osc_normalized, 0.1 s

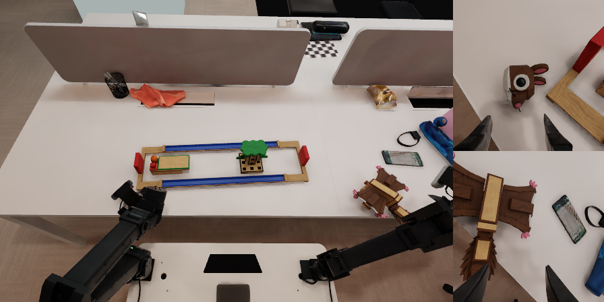R 212 -653 209, 55 12 -83, 69 -62 37, 49. L 222 367 71, 53 62 -58, 77 -64 3, 49. Camera -93 41 915, 53 -2 -85, 0 -100 2

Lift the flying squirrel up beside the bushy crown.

[-0.013, -0.010, -0.080, 0.061, 0.012, -0.007, -0.14, 0.000, 0.000, 0.000, 0.000, 0.000, 0.000, -0.15]
